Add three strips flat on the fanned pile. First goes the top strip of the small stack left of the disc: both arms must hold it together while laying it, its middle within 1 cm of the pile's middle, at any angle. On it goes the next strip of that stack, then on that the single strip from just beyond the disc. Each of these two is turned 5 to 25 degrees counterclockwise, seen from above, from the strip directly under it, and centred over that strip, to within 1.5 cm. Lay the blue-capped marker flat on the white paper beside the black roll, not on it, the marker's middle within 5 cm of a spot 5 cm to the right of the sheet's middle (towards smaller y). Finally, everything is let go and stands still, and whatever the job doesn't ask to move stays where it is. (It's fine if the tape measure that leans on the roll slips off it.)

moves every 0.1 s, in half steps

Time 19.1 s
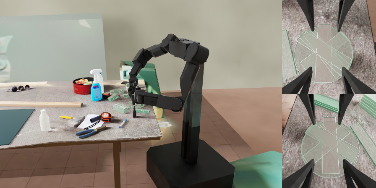C520 R491697746513571431401502483053e502616837 L495697727489572569598498517053e560667650

R491444501499498502500 L492444486500496506500
R482434515503498503500 L496434477502492507500
R455434511507494509500 L500444464501478509500
R448444498509488512500 L507462451500466506500
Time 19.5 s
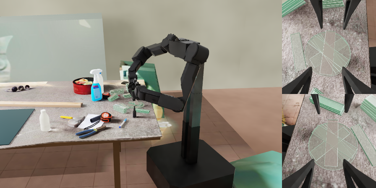C520 R490690749517575437403504478053e502611838 L494688724481571568596499528053e564668649

R446462485509488510500 L521478461501466504500
R446478480509490510500 L519482466500466506500
R446486478512490509500 L512478468500464506500
R448490485514490509500 L514480467500464506500
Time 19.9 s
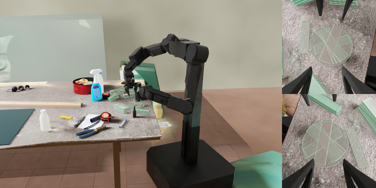C520 R484688746520581446405502468053e497611833 L498687718465572560586499552053e579673651

R447488483512490509500 L514482467500464506500
R448488485512488509500 L514482467500464506500
R448490485511490510500 L515482469500466506500
R446492485513490511500 L514482473502466505500
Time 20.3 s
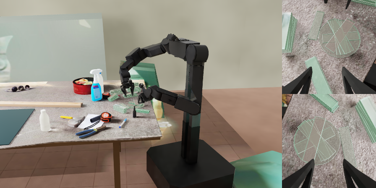C520 R478688743522587455409502459053e491611826 L502688711451573548570500572053e593677656

R449496488515488512500 L512482474502464505500
R447498483513490511500 L510482478504464508500
R450498486511490510500e478502462 L508482484504468508500
R455500490511492510500e482502468 L508486484502472505500
